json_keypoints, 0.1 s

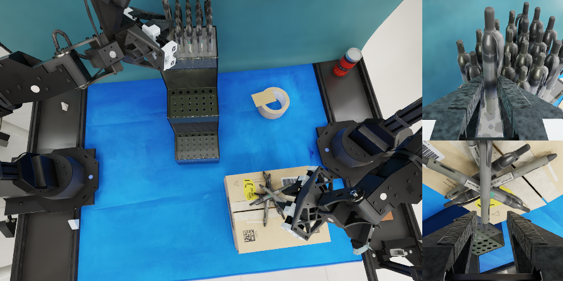R -142 -162 205, 12 30 -95, -78 61 10, 26. L 214 65 414, 68 -65 -33, -69 -72 -1, 9. Camera -146 18 779, 29 -3 -96, -11 -99 0
{"right": {"points": [-155.7, -198.3, 318.4, -123.4, -176.4, 202.6, -159.6, -148.1, 207.0]}, "left": {"points": [132.1, 143.1, 454.4, 204.1, 54.8, 414.0, 224.1, 75.7, 414.4]}}

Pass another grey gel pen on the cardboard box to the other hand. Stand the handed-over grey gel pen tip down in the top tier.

{"right": {"points": [-144.7, -197.7, 313.0, -114.3, -174.7, 196.7, -151.2, -145.3, 202.6]}, "left": {"points": [131.8, 145.0, 449.7, 207.1, 60.6, 408.3, 220.9, 75.2, 408.5]}}
